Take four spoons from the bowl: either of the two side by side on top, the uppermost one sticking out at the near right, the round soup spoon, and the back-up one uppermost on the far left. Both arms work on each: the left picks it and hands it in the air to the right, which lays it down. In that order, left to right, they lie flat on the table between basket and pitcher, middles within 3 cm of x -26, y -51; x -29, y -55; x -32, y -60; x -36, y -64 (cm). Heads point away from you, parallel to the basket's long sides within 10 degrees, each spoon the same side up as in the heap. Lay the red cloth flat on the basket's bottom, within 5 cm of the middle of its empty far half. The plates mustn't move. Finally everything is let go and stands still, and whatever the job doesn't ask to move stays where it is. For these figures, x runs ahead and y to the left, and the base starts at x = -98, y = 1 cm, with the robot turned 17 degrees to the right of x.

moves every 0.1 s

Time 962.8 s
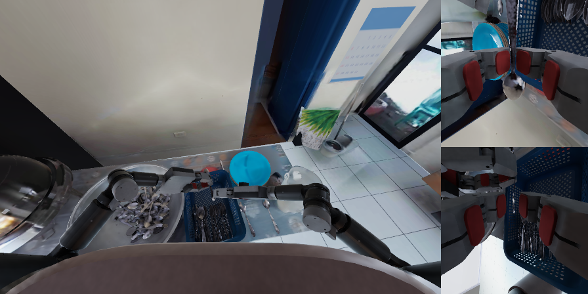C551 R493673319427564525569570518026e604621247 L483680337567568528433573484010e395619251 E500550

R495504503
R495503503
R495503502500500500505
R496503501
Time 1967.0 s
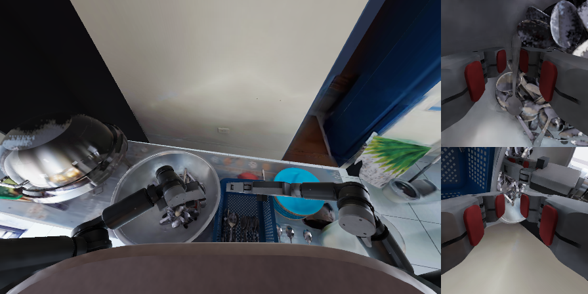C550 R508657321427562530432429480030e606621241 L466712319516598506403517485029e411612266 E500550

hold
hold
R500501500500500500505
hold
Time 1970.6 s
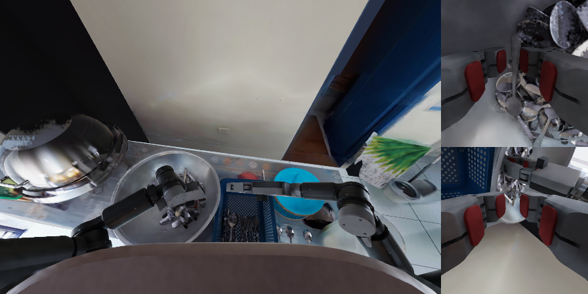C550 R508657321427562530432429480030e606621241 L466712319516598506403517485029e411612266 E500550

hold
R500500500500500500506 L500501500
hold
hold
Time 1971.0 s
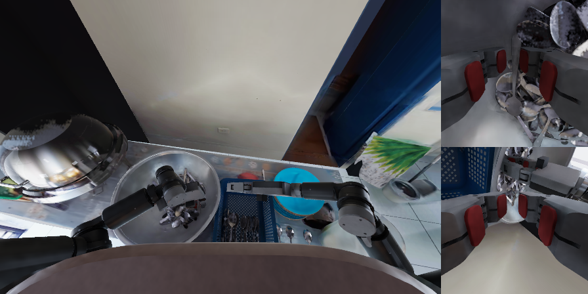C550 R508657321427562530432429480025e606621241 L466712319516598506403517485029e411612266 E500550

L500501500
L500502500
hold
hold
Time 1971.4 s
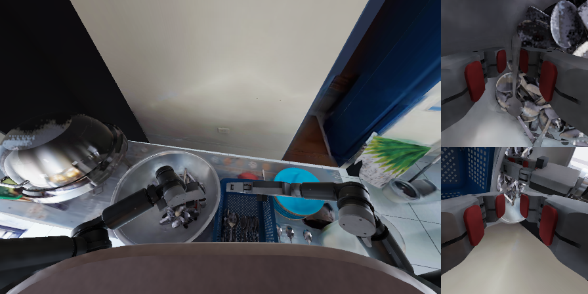C550 R508657321427562530432429480032e606621241 L466712319516598506403517485029e411612266 E500550

L500501500
L500502500
L500500500
L500500500
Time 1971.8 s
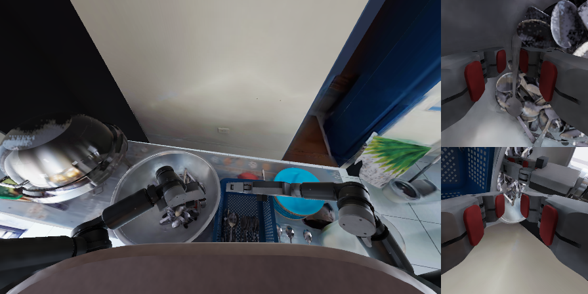C550 R508657321427562530432429480031e606621241 L466712319516598506403517485029e411612266 E500550

hold
hold
R500501500500500500505
hold
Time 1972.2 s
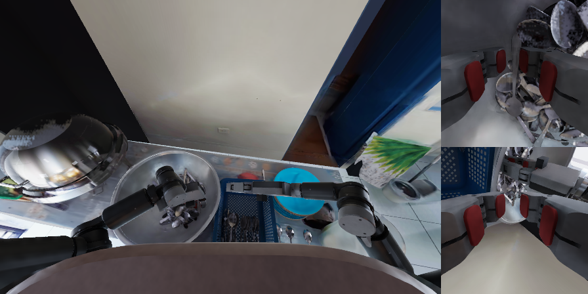C550 R508657321427562530432429480031e606621241 L466712319516598506403517485029e411612266 E500550

hold
R500500500500500500506
hold
hold
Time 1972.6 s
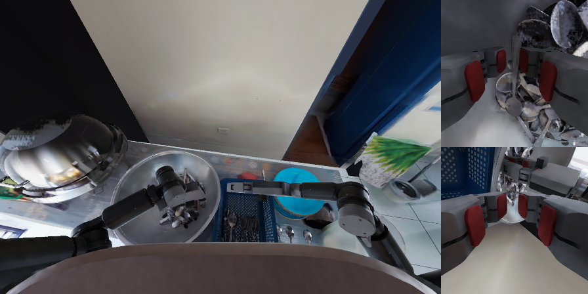C550 R508657321427562530432429480025e606621241 L466712319516598506403517485029e411612266 E500550

R500500500500500500505
hold
hold
R500500500500500500505
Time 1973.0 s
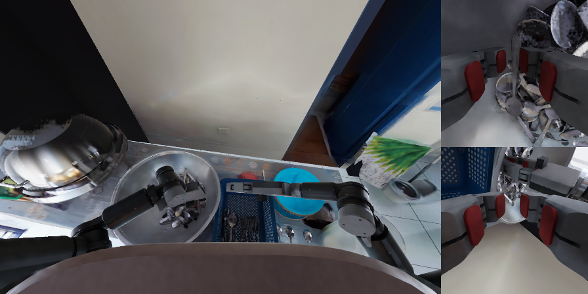C550 R508657321427562530432429480031e606621241 L466712319516598506403517485029e411612266 E500550

hold
hold
hold
R500500500500500500505
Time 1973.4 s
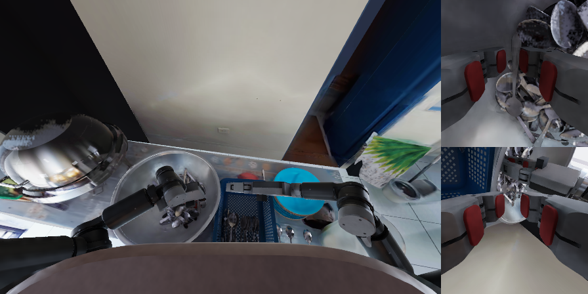C550 R508657321427562530432429480031e606621241 L466712319516598506403517485029e411612266 E500550

hold
hold
R500500500500500500507
hold
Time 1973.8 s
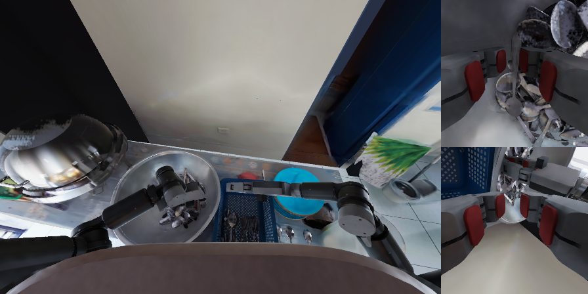C550 R508657321427562530432429480028e606621241 L466712319516598506403517485029e411612266 E500550

hold
R501500500500500500505
hold
hold
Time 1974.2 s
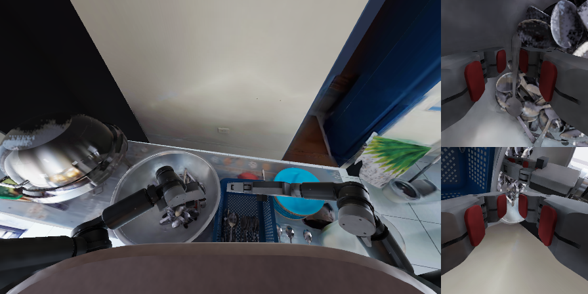C550 R508657321427562530432429480028e606621241 L466712319516598506403517485029e411612266 E500550

hold
R500500500500500500505
hold
hold
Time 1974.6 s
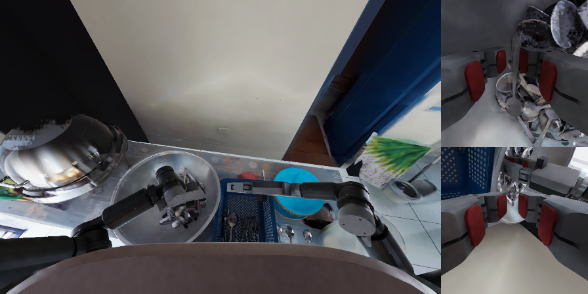C550 R508657321427562530432429480029e606621241 L466712319516598506403517485029e411612266 E500550

R500500500500500500506
hold
hold
R500500500500500500506
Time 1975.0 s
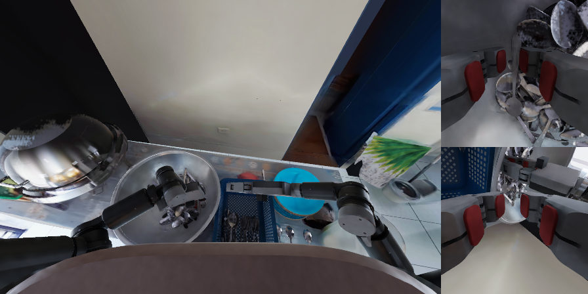C550 R508657321427562530432429480032e606621241 L466712319516598506403517485029e411612266 E500550

hold
hold
R500500500500500500505
hold
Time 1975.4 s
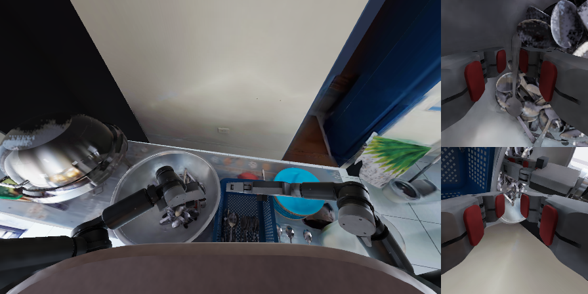C550 R508657321427562530432429480033e606621241 L466712319516598506403517485029e411612266 E500550

hold
hold
hold
hold
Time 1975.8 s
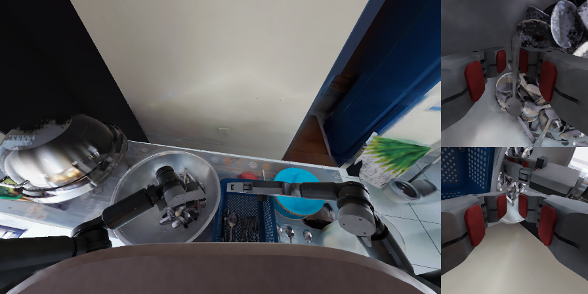C550 R508657321427562530432429480026e606621241 L466712319516598506403517485029e411612266 E500550

hold
L500499500
hold
L501499500
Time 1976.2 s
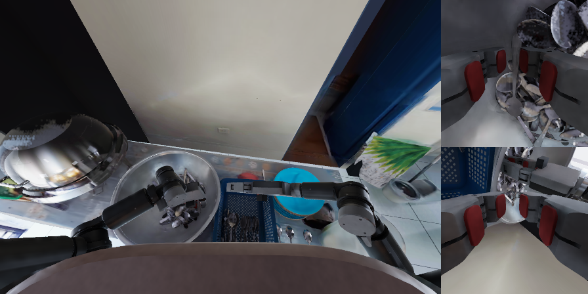C550 R508657321427562530432429480031e606621241 L466712319517598506403517485029e411612266 E500550

L502499500
L502500501
L502500501
R500500500500500500505 L503500500
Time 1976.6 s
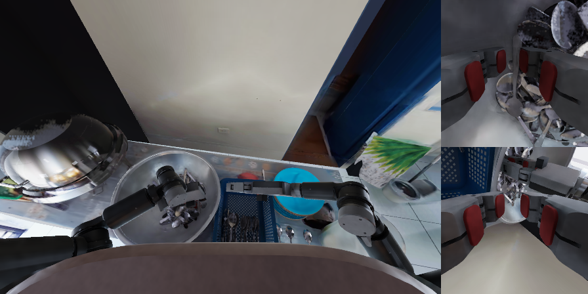C550 R508657321427562530432429480030e606621241 L466712319516598506403517485029e411611267 E500550

L503500500
L502499501
R500500500500500500505 L502499501
hold
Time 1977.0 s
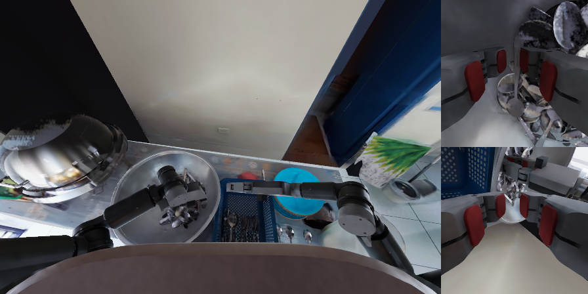C550 R508657321427562530432429480027e606621241 L467712319516599506403517485029e412611267 E500550

hold
R500500500500500500507
hold
hold
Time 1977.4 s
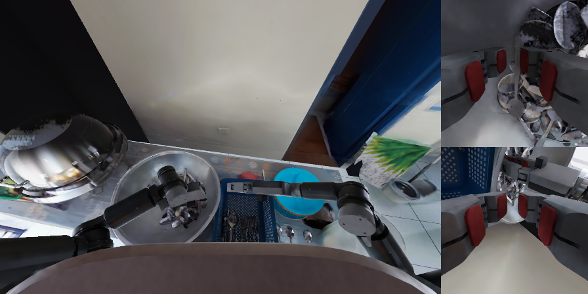C550 R508657321427562530432429480028e606621241 L467712319516599506403517485029e412611267 E500550

R500501500500501500505
hold
hold
hold
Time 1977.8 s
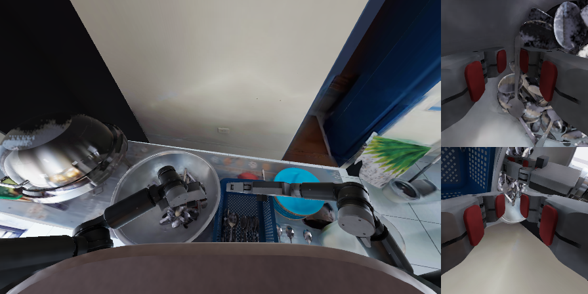C550 R509658321428562531432430480032e606622241 L467712319516599506403517485029e412611267 E500550

hold
hold
hold
hold
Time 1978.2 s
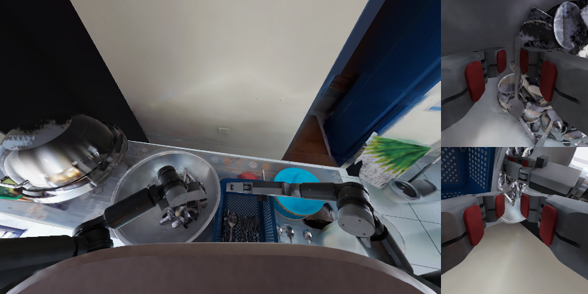C550 R508658321428562531432430481029e606622241 L467712319516599506403517485029e412611267 E500550

L500501500500499500500
L501501500
L501501500
L500500500
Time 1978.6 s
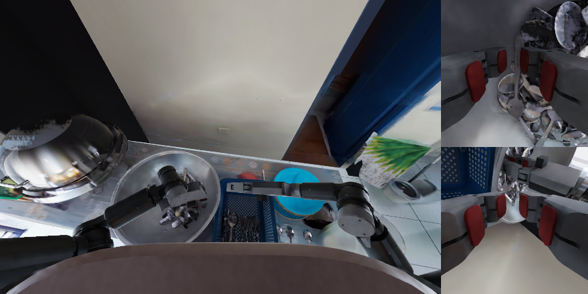C550 R508658321428562531432430481027e606622241 L467712319516599506403517484029e412611267 E500550

hold
R500500500500500500506
hold
hold
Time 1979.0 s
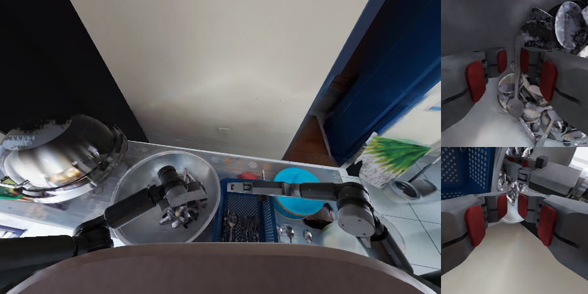C550 R508658321428562531432430481028e606622241 L467712319516598506403517484029e412611267 E500550

R500499500500500500507
hold
hold
R500500500500500500506
